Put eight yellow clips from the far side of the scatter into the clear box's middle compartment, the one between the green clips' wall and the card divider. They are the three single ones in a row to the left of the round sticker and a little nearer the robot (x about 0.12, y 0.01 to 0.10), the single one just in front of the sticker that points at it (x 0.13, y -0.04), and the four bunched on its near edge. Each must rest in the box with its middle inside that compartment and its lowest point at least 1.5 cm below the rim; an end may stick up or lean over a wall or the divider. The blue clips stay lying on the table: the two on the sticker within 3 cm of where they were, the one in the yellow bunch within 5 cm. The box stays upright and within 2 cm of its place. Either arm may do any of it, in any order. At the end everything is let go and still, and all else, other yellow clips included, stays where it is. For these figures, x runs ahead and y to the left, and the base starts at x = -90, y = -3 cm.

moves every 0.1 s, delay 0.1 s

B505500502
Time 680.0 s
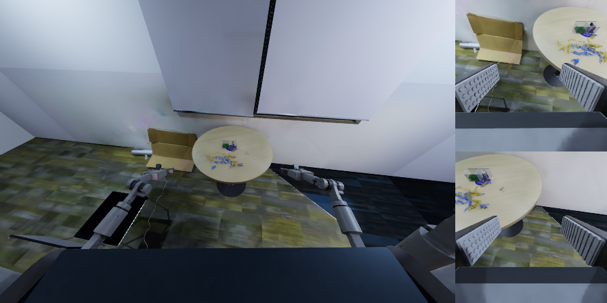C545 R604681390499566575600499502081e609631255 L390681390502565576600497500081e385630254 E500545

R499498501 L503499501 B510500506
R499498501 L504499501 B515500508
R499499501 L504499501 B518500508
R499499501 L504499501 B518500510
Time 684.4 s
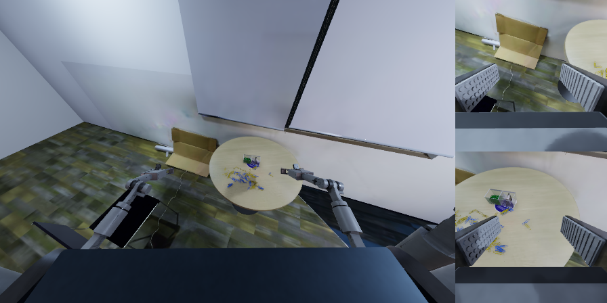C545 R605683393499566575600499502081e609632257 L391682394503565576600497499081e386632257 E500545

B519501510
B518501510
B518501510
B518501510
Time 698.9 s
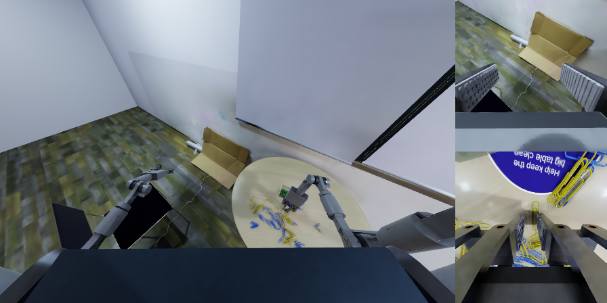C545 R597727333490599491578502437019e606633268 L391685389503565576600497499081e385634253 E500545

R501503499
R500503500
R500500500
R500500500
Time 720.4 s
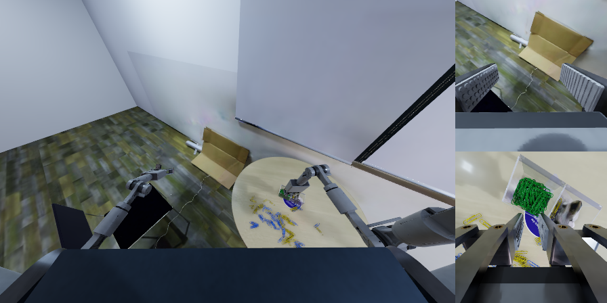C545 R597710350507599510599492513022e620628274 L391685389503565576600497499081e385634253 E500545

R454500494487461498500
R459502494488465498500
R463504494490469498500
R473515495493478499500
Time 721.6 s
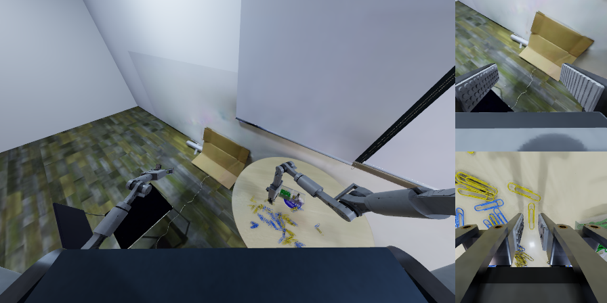C545 R576724346510599492569499572022e607622293 L391685389503565576600497499081e385634253 E500545

hold
R500503500500500499495
R500505500500500499495
R500505500500500499495
R501503499
R500503499501499500500
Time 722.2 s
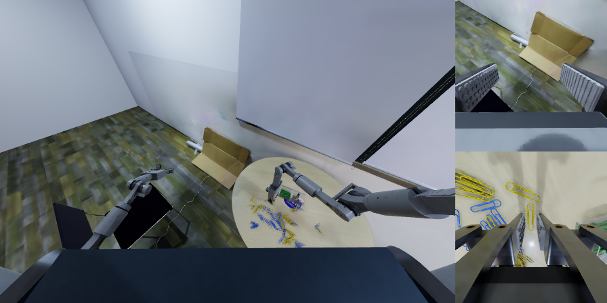C545 R576725346511599492569498572017e606622294 L391685389503565576600497499081e385634253 E500545

R500505500
R501505499
R501503499
R500503500
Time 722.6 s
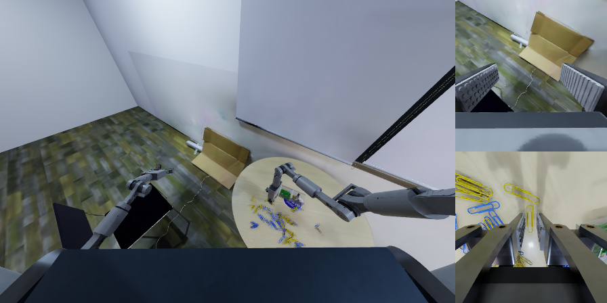C545 R576726346511599493569497573017e606623293 L391685389503565576600497499081e385634253 E500545

R500503500
R500502500
R500502500
R500503500
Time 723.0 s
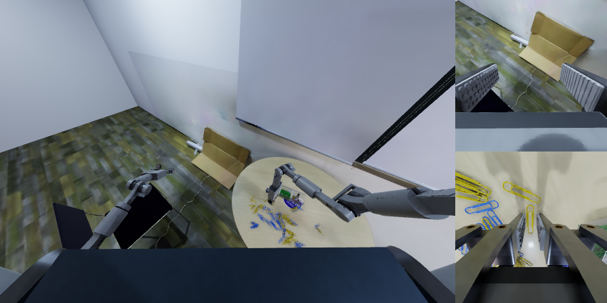C545 R577727346511599493569497573017e606623293 L391685389503565576600497499081e385634253 E500545

R499503500
R500500500
R500500500
hold
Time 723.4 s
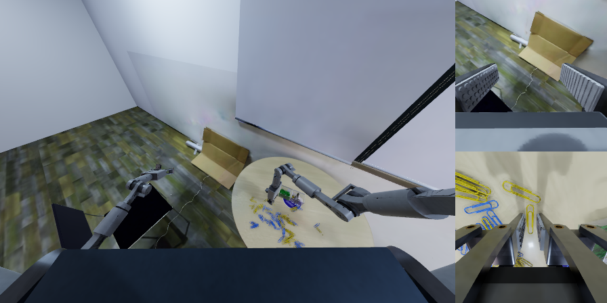C545 R576727346511599493568497573017e605623293 L391685389503565576600497499081e385634253 E500545

R500500500
R500499500
hold
R500501499
R500503500
R500502500500499500495
R500501500500500500495
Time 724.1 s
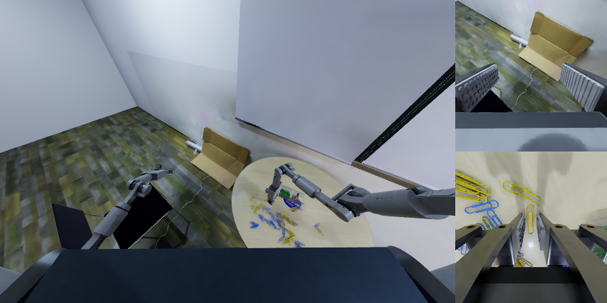C545 R576727346511599493568498574016e605623293 L391685389503565576600497499081e385634253 E500545

R500501500500500500495
R500501500500500500495
R500501499500500500495
R500500500500501500495
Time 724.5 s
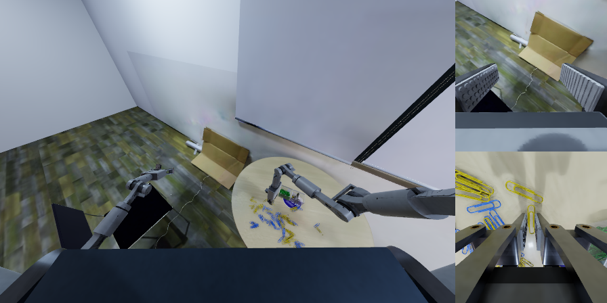C545 R575727345511599493567498574009e605623293 L391685389503565576600497499081e385634253 E500545

R500500501500501500495
R500500501500500500495
hold
hold
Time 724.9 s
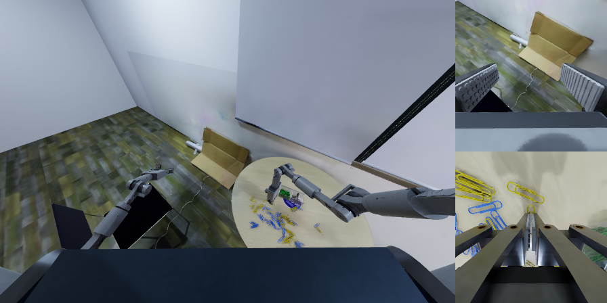C545 R575728346511599493568498574002e605623293 L391685389503565576600497499081e385634253 E500545

hold
R500493500500500500509
R500486500
R500484500
R500484500
R500491501
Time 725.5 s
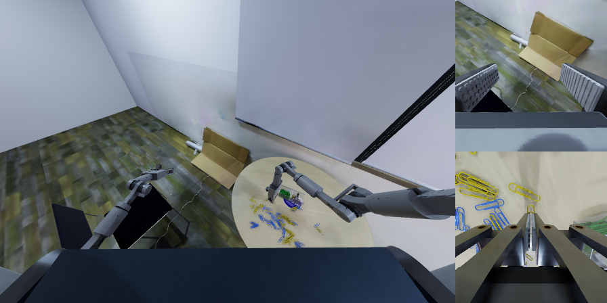C545 R576722346511599493568498573002e607623293 L391685389503565576600497499081e385634253 E500545

hold
hold
hold
R500494500
R500487500
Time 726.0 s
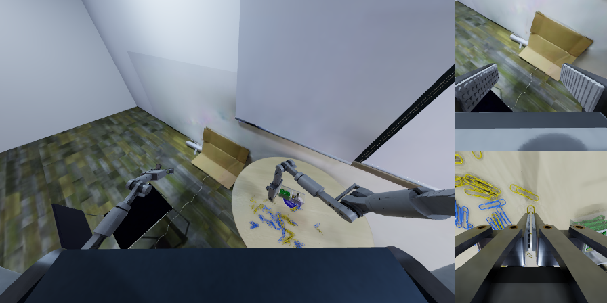C545 R576719346511599493568498573002e609623292 L391685389503565576600497499081e385634253 E500545

R507479500503508500500
R513474499506516501500
R521480499509524502500
R528487498511531502500
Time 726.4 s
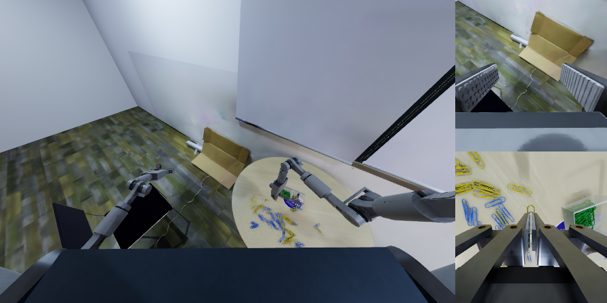C545 R580709346508600500583494555002e615625285 L391685389503565576600497499081e385634253 E500545

R534495494512536503500
R536499493513539503500
R538501492513539503500
R537502492513538503500
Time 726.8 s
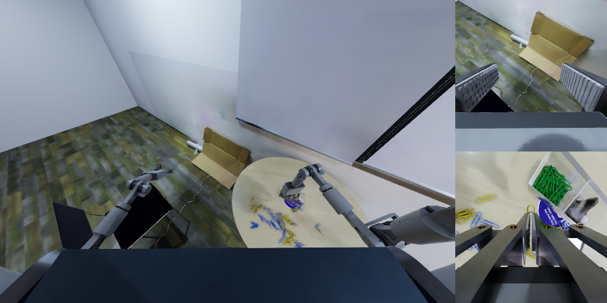C545 R597708344508599515600492499002e620630267 L391685389503565576600497499081e385634253 E500545

R538501501511533502500
R537501510509528502500
R532501518506519502500
R526501522504511501500
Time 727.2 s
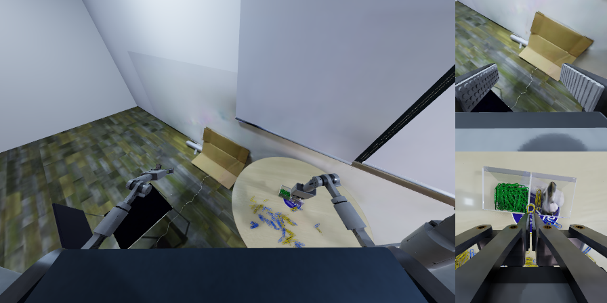C545 R613708347514596524590498457002e619632257 L391685390503565576600497499081e385634253 E500545

R518506518502505500500
R509512512
R504517506
R501520502
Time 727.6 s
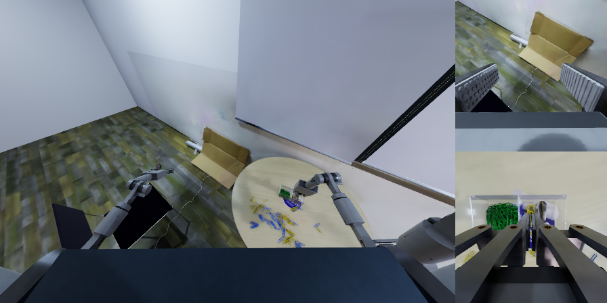C545 R618712353514596526588500452002e618632260 L391685389503565576600497499081e385634253 E500545

R500520499
R500519499
R499513499
R499507500
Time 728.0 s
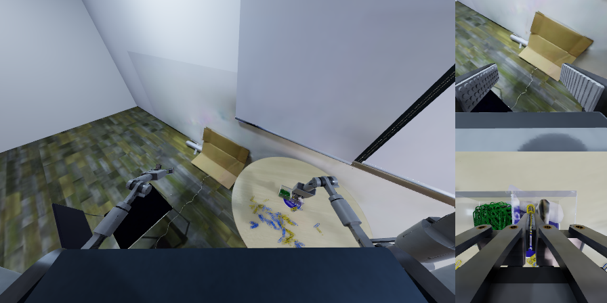C545 R618720353515596525588499452002e617632260 L391685389503565576600497499081e385634253 E500545

R499503500
hold
hold
hold
R500501500500500500514
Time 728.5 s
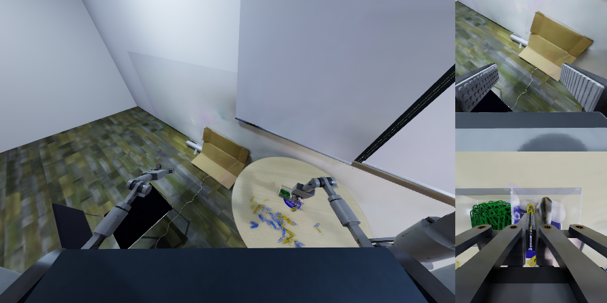C545 R618720353515596525588499452002e617632260 L391685389503565576600497499081e385634253 E500545

R500501500500500500508
R500500500500500500505
hold
hold
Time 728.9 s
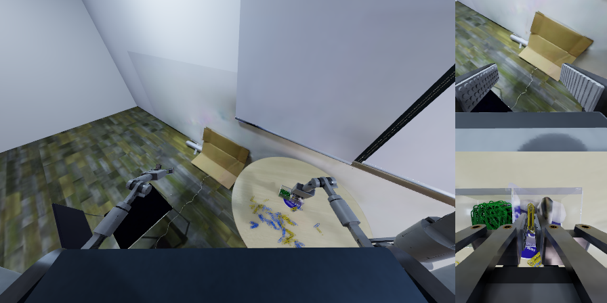C545 R618720353515596525588499452010e617632260 L391685389503565576600497499081e385634253 E500545

hold
R500493500
R500485500
R500478501
R500474501
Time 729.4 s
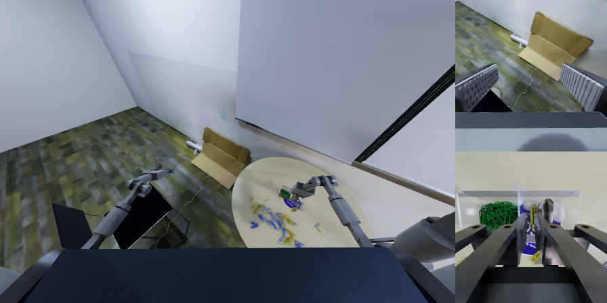C545 R617714354514596526588499453010e617632261 L391685389503565576600497499081e385634253 E500545

R490481500499504501500
R480491500498508502500
R462497500498513503514
R449500498497517503514
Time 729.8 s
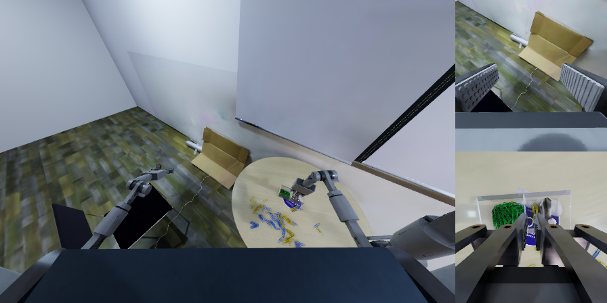C545 R611709353516596521581499442012e610633264 L391685389503565576600497499081e385634253 E500545

R438500497496519505511
R434500497496521506500
R435500497496520505500e459495520
R438500497496519505500e470492520
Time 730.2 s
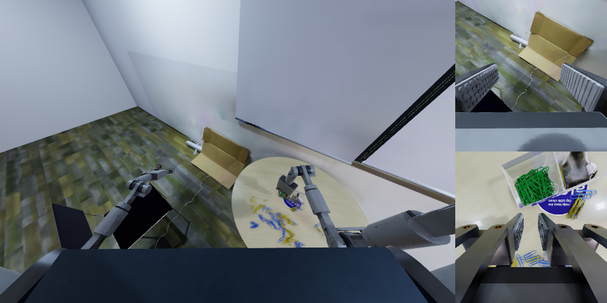C545 R587710351514598512563500422022e591633269 L391685389503565576600497499081e385634253 E500545

R451509499498515504500
R460517499498512503500
R477525497498507502500e497496512
R491530499e514499511
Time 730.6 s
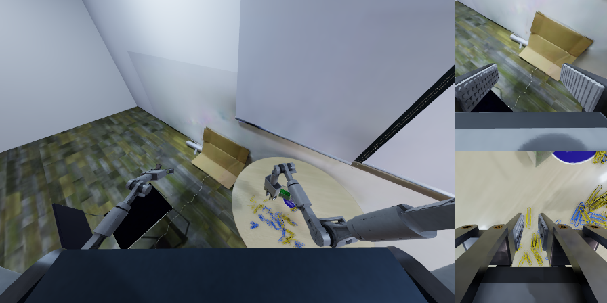C545 R565716349509599504544500410022e581630276 L391685389503565576600497499081e385634253 E500545

R501524500
R502516500
R500508499e508499506
Re509500505
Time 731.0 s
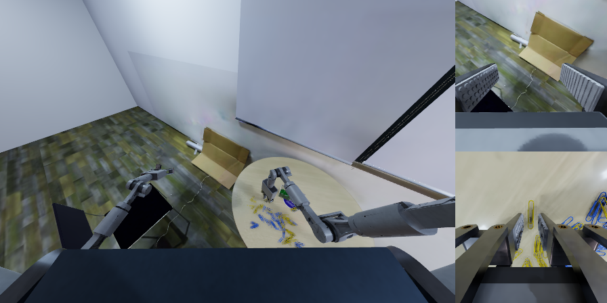C545 R566724349510599504543500410022e584630278 L391685389503565576600497499081e385634253 E500545

R502500501
hold
hold
hold
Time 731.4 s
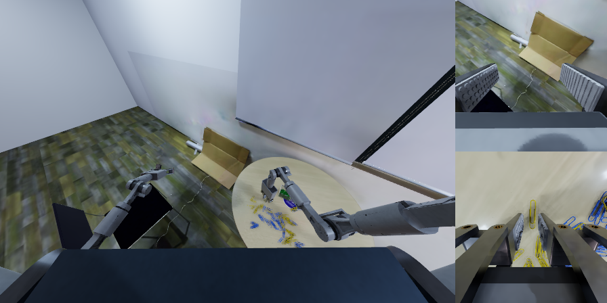C545 R566724350510599505544500410022e585630279 L391685389503565576600497499081e385634253 E500545

R501502500500500500495
R502505499500500500495
R501505499501500500495
R500503500e515500505
R501504499e518499508
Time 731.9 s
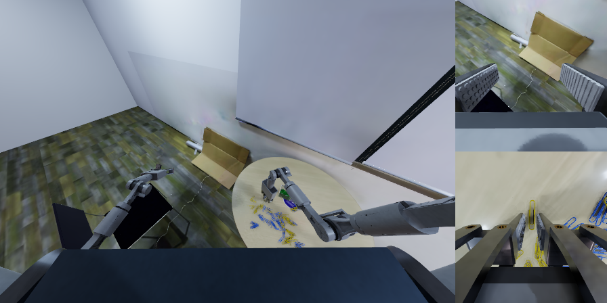C545 R566725349510599505543500410017e587630279 L391685389503565576600497499081e385634253 E500545

R504505500
R502504500
R500503499
R500503500e511499504
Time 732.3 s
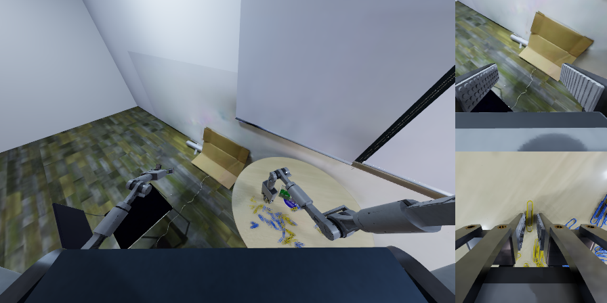C545 R567727349511599505544500410017e590629281 L391685389503565576600497499081e385634253 E500545

R500503500e513499505
R503502501
R501502501
R500503500
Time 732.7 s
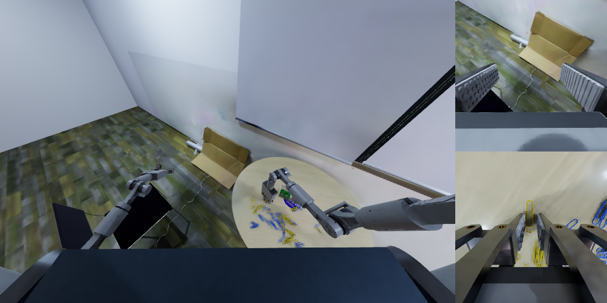C545 R567727349511599505544500410017e593629282 L391685389503565576600497499081e385634253 E500545

R500500500
R500500500
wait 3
R500502500
R500503500
R500502500500500500495
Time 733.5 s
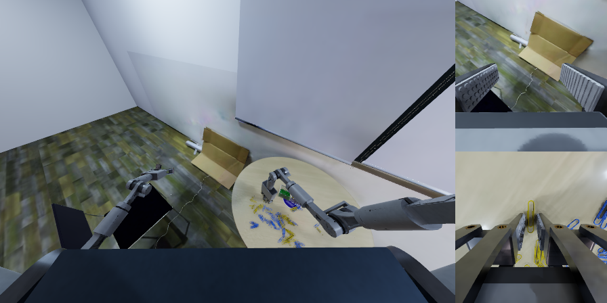C545 R567727349510599505544500410017e593629283 L391685389503565576600497499081e385634253 E500545

R500502500500500500495
R500501500500500500495
R500501500500500500495e504499503
R500498501501500500495e505500502
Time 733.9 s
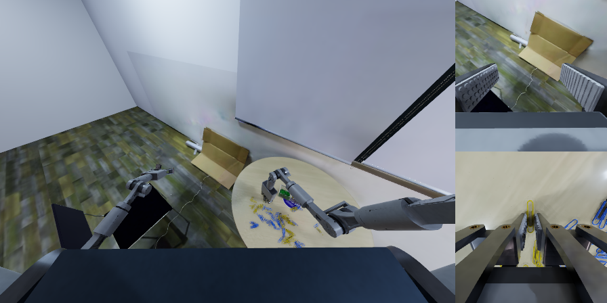C545 R567727349510599505544500410011e593629282 L391685389503565576600497499081e385634253 E500545

R501499500500500500495
R500500500500500500495
hold
hold
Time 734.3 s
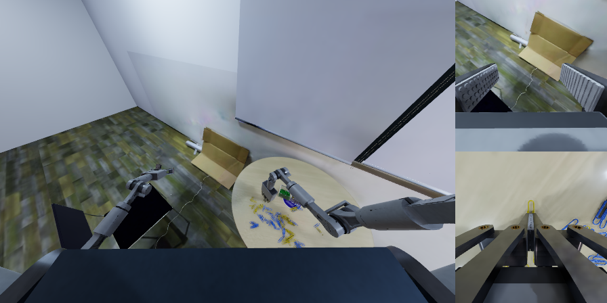C545 R567727349510599506544501410000e594629282 L391685389503565576600497499081e385634253 E500545

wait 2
R500493500500500500509
R500486500
R500484501
R500484501
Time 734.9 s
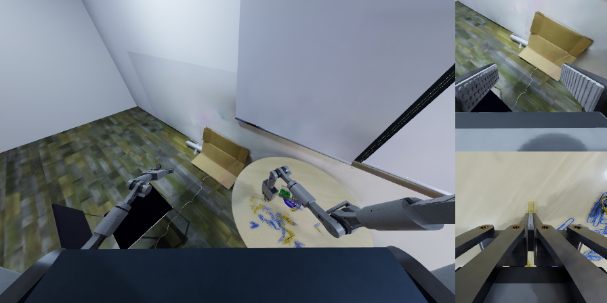C545 R567723349510599506544501410000e595629282 L391685389503565576600497499081e385634253 E500545

R500491501e507499504
Re505499504
hold
hold
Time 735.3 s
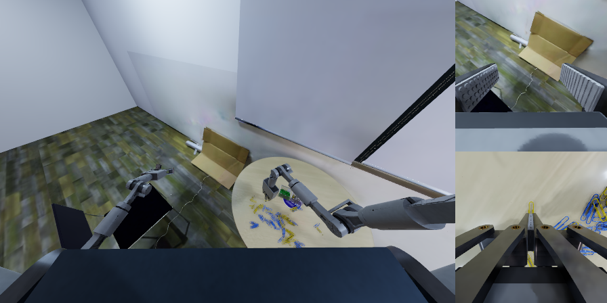C545 R567720349510599506544501410000e597628283 L391685389503565576600497499081e385634253 E500545

hold
R499504500499500500524
R499508501499500499524
R499509502500500499519
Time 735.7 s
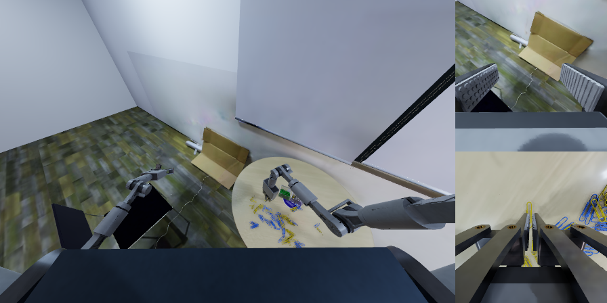C545 R568722349511599505543499410018e597628283 L391685389503565576600497499081e385634253 E500545

R499508502500500500506
R499504501e502498506
Re503498505
hold
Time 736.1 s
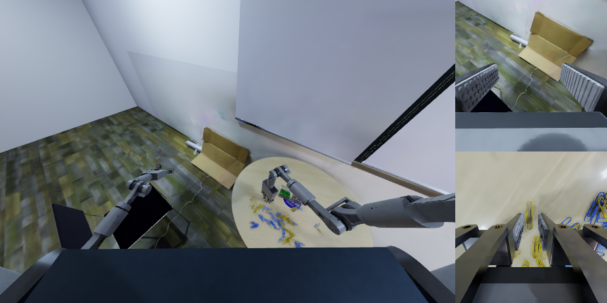C545 R567724349511599504543499410022e596628284 L391685389503565576600497499081e385634253 E500545

hold
hold
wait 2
R500503501500499500495
R500505501500499500495
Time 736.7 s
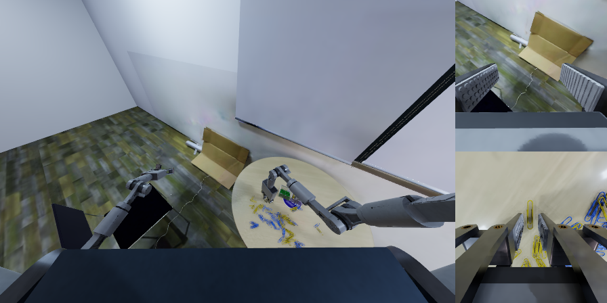C545 R567724349511599505544499410022e596628285 L391685389503565576600497499081e385634253 E500545

R500505500501500500495
R500504500
R500503501e505499504
R500504501500499500500e506498504
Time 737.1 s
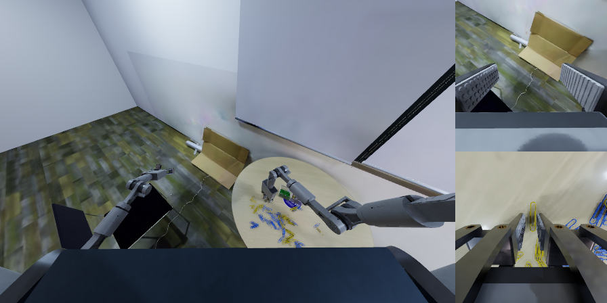C545 R567726349511599505544500410017e597627285 L391685389503565576600497499081e385634253 E500545

R501505501
R500504501501499500500
R500503500
R500503499
